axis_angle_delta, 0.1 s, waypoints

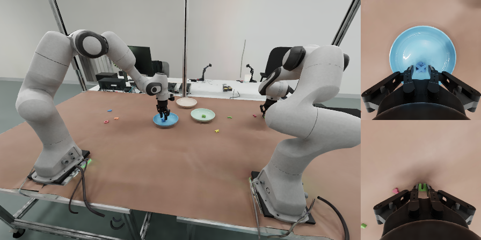R 671 -700 22, 0 0 -100, -46 -89 0, 21. L 475 110 47, 0 0 -100, -59 -81 0, 43. Camera -470 -168 625, 84 13 -53, 16 -99 0

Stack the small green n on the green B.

right position: 0.0 0.2 1.3; rotation: -0.23 -0.59 0.78 0.5; gripper: 0.0
left position: 0.1 0.2 1.4; rotation: -0.77 0.00 0.64 0.4
